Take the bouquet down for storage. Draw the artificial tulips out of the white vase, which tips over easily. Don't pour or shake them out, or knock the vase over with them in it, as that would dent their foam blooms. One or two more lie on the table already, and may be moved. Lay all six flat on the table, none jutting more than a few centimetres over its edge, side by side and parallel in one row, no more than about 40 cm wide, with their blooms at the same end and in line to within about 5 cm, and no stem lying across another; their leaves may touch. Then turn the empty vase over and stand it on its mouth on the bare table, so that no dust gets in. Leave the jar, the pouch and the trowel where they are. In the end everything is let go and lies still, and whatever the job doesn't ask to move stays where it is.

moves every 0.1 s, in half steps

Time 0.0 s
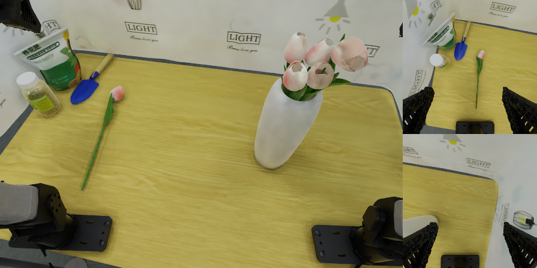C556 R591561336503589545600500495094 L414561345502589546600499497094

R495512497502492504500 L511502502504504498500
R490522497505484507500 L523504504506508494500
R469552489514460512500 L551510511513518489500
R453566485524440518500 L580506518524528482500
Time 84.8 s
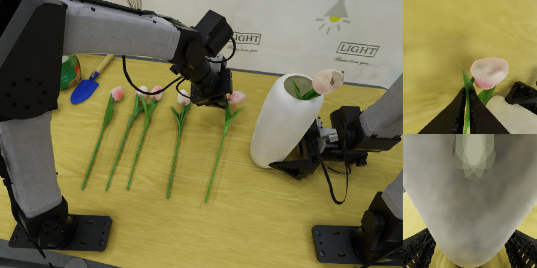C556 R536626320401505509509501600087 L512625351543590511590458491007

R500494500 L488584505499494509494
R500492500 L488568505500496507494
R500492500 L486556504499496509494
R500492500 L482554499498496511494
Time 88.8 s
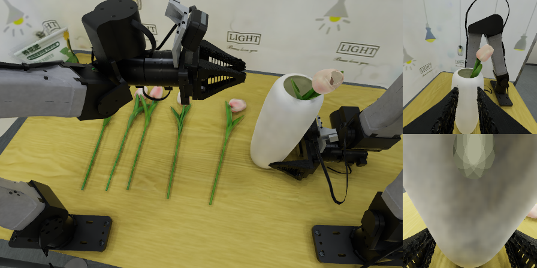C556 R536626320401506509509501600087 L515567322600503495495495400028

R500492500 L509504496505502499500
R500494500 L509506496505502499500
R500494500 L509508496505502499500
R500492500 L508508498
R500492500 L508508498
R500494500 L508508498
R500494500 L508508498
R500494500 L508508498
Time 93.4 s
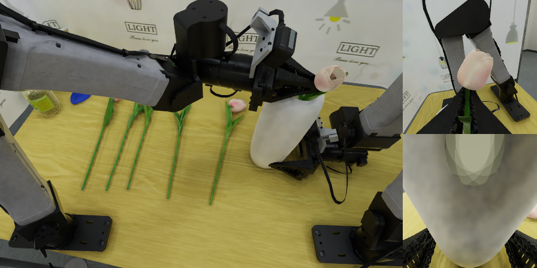C556 R536626320401506509509501600087 L543568315596500473474517405008

R499494502 L504516500494502506493
R500494500 L504516500493502508493
R500494500 L505516499493502508493
R499494502 L505516499494502506493
R499494502 L505510499493500508493
R500494500 L506502497493502508493
R500494500 L508482493493502508493
R500494500 L509462489494502506493
R500494500 L509444484494500506493
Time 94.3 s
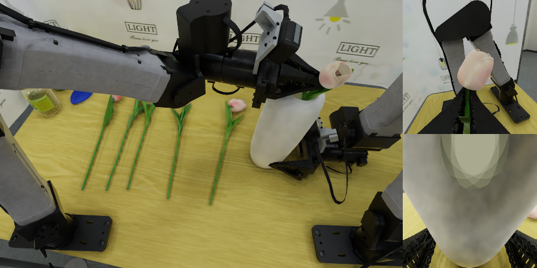C556 R536626320401506509509501600087 L545566315596501473473517405007

R500494500 L506430482494500506493
R500494500 L501418478494500506494
R500494500 L498410476
R500494500 L495428481
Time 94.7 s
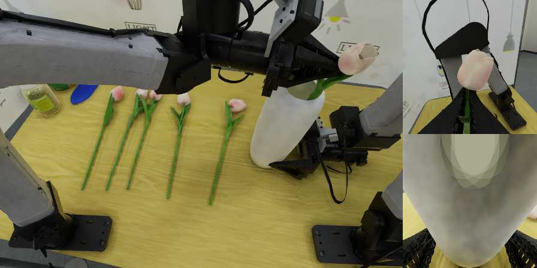C556 R536626320401506509509501600087 L547556311596501470471517406007

R500494500 L493448492495496504493
R500494500 L492472498494494506494
R500494500 L493482500494494506493
R500494500 L491480499495496504494
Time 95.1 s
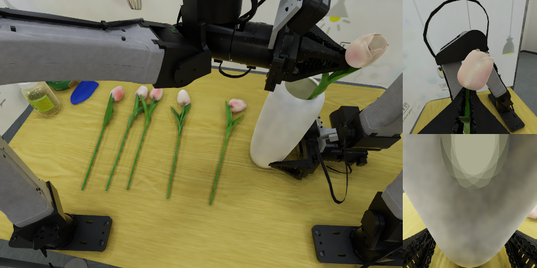C556 R536626320401506509509501600087 L547554311596502471471516406007

R500494500 L492478498496496502494
R499494497 L490476497
R498494499 L490476497
R500494500 L490476497
R500494500 L490476497
R500494500 L490476497
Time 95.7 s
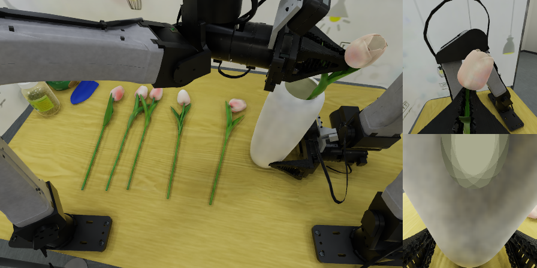C556 R536626320401506509509501600087 L547554311596502471471515405007

R500494500 L492476498
R500494500 L495480497
R500494500 L497488501
R501494498
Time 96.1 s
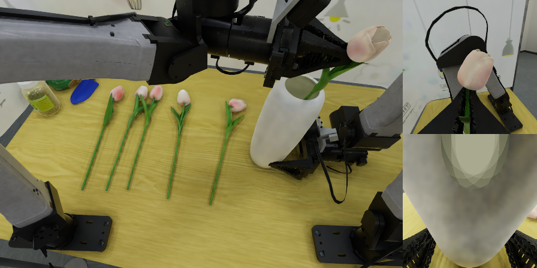C556 R536626320401506509509501600087 L546551310596502472472516405007

R499494497
R499494497
R499494497
R498494499
R498494499
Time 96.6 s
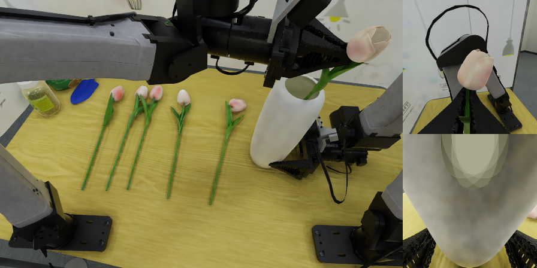C556 R536626320401506509509501600087 L546551311596502472472515405007

R501494498
R501494498
R500494500
R499494497
R499494497
R499494497
R498494499
R498494499 L501486498
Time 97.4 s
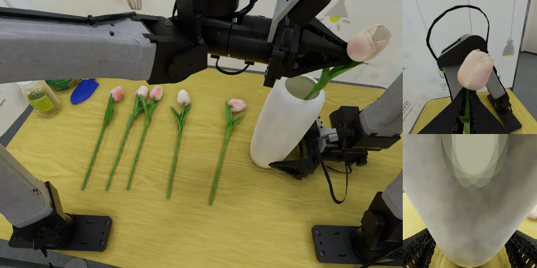C556 R536626320401506509509501600087 L546551311596502473472514405007

R500494500 L502474497
R500494500 L497438494499496495494
R500494500 L490412490498492492494
R499494497 L474388492495484485494
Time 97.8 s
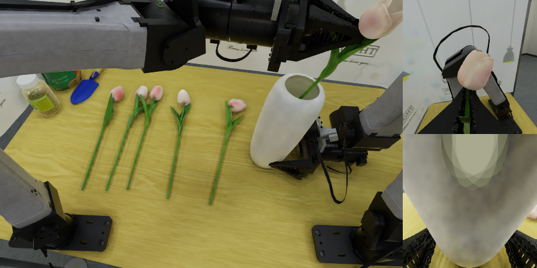C556 R536626320401506509509501600087 L545541310597499474475515404007

R500494500 L464374498491478479494
R498494499 L448374510487472474494
R498494499 L439378522483470474494
R501494498 L426380532479468472494
